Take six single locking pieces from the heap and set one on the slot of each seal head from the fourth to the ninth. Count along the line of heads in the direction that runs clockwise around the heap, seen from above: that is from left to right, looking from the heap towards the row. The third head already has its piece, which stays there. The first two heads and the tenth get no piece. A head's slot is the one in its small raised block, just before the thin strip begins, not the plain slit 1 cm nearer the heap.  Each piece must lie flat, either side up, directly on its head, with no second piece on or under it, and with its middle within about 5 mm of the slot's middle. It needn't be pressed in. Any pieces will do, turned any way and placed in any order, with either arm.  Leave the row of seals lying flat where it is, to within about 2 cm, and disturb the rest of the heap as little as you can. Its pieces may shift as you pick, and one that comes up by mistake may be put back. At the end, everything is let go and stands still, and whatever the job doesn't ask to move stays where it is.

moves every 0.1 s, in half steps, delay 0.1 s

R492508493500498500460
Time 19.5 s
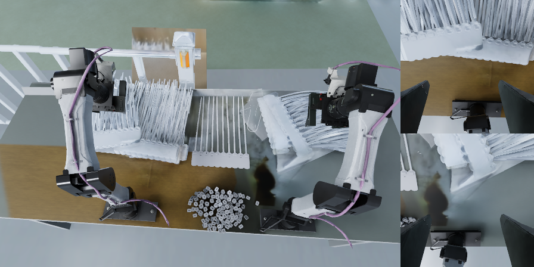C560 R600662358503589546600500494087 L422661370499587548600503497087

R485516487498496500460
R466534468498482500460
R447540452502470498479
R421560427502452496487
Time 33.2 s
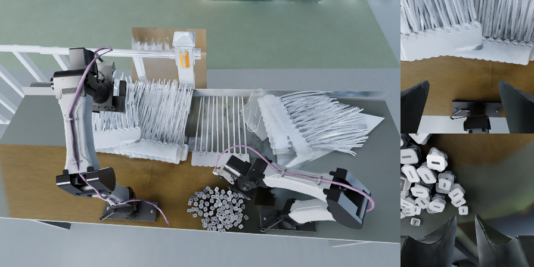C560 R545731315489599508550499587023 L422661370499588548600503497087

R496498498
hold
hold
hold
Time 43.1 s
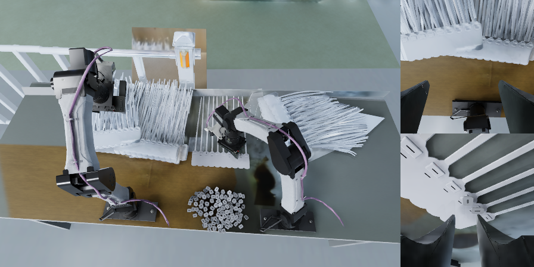C560 R540730358504600497562500578026 L422661370499588548600503497087

R475444358507520516500
R477470332499522516500
R477486328497528516500
R477490328497530518500
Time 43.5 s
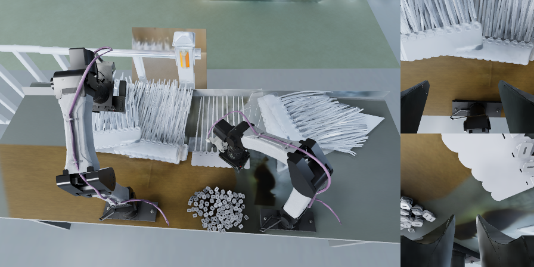C560 R539725333501600498566501575026 L422661370499588548600503497087

R475488330499532518500
R473484332499534520500
R473488340499536520500
R474492344497538520500
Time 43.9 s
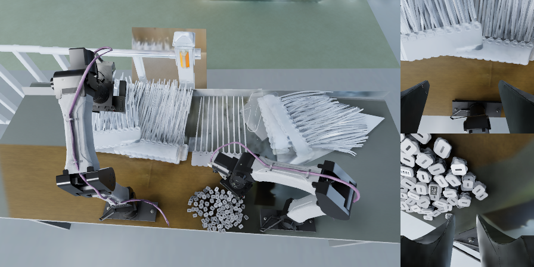C560 R537725302494600500571505570026 L422661370499588548600503497087

R478508372495538516500
R483520399495538514500
R488524439497532508500
R492520469500524506500
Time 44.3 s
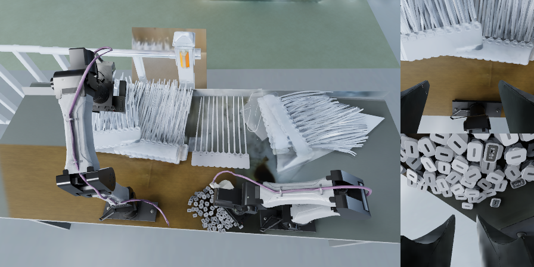C560 R535730286490599499578509562026 L422661370499588548600503497087

R491508489502516506500
R494500496502510504500
R494496498502506504500
R494494500502504504500
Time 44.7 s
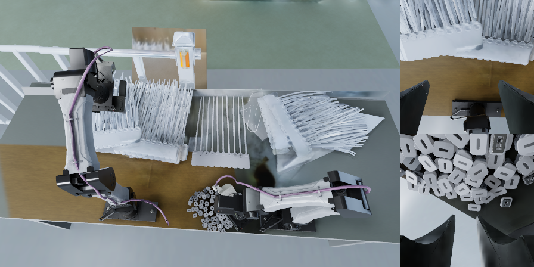C560 R535731286489599500581509557026 L422661370499588548600503497087

R494496498
R494494498
R494496500
R496496500
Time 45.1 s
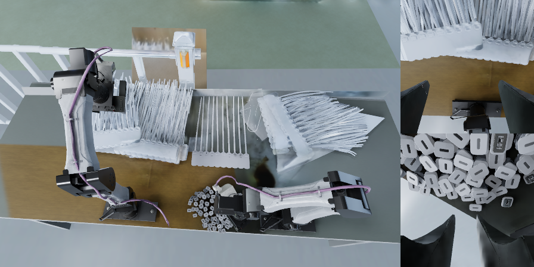C560 R534731285489599500582509557026 L422661370499588548600503497087

R496496500
R498496500
hold
hold
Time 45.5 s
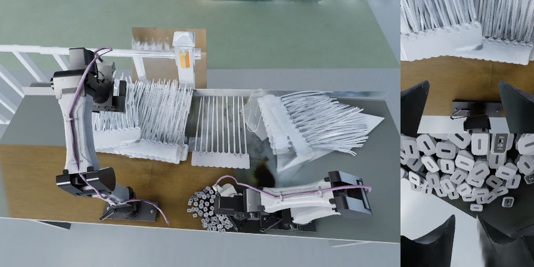C560 R534731285488599501582510556026 L422661370499588548600503497087

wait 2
R506510500498500494500
R512522499499500486500
R520532499497500480500
R524540500498500474500
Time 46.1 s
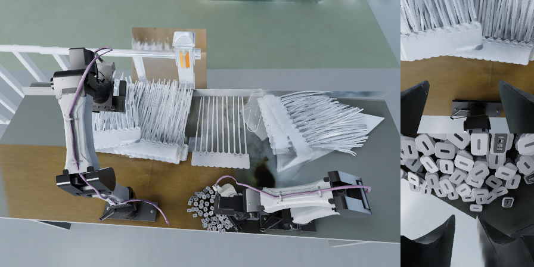C560 R535732285491600501582507556026 L422661370499588548600503497087

R522532499497500478500
R518526499499500484500
R510516499499500490500
R508512499499500492500
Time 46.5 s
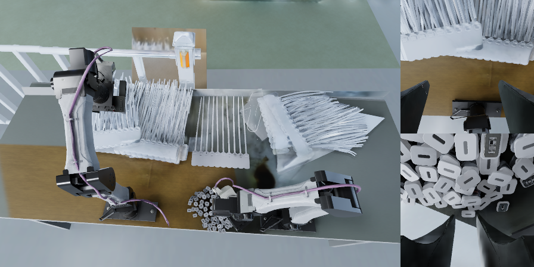C560 R537736285499600500583501556026 L422661370499588548600503497087

R506510500498500494500
R506508500498500494500
R506508500498500494500
R506506500
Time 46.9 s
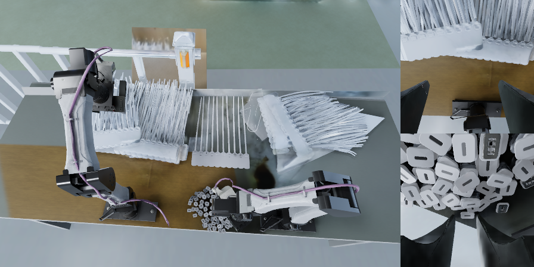C560 R538737285500600500583500556026 L422661370499588548600503497087

R504504500
R504504498
R504504500
R504504500
R504504500
R504504500
R504504500
R504504498
R504504498
R504504500
R504504500498500496482
R504504500498500496482
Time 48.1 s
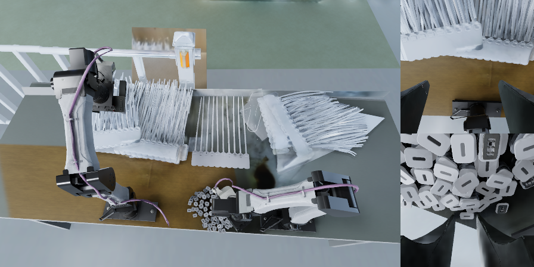C560 R538737285501600500583499556019 L422661370499588548600503497087

R502504498498500498489
R502504498498500498494
R502502498498500498494
R500502498498500498494
R500504498
R502504498
R502502498
R502504498
R490492499500500502490
R480482501500500506490
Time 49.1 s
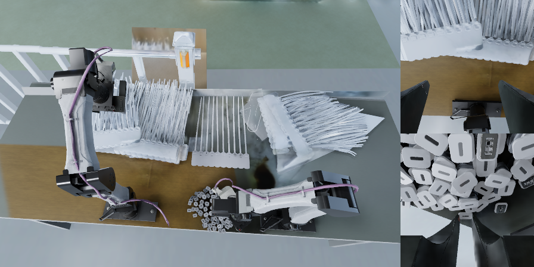C560 R538737285501600500583499556015 L422661370499588548600503497087

R480470501500500506490
R480460501500500506490
R477440511499498508490
R475422520499496510490
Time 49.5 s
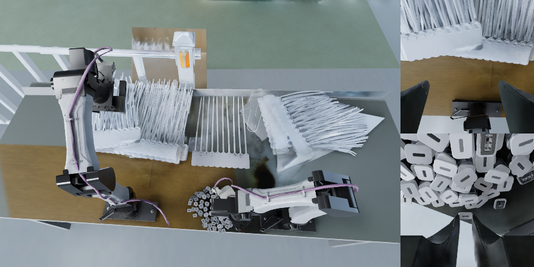C560 R538734285504600500582497557015 L422661370499588548600503497087

R470422566501488514490
R469430612501484514490
R478454649501476510490
R483474665504468506490
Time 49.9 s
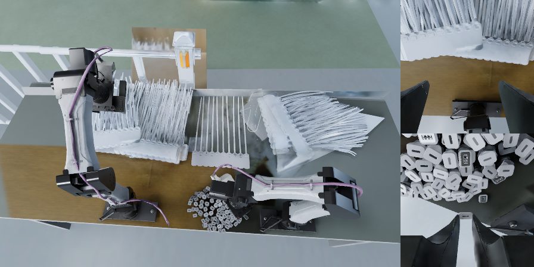C560 R535724304500600500583499556015 L422661370499588548600503497087

R491492670502462500490
R492494674502458500490
R486492679504458502490
R484488681506460504490
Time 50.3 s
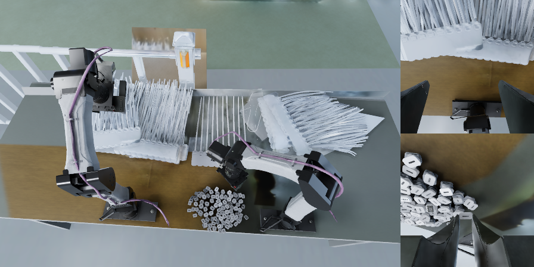C560 R534725328502600499577499564015 L422661370499588548600503497087

R484492675506462504490
R487496669506464504490
R491512638506468504490
R495528610504472504490
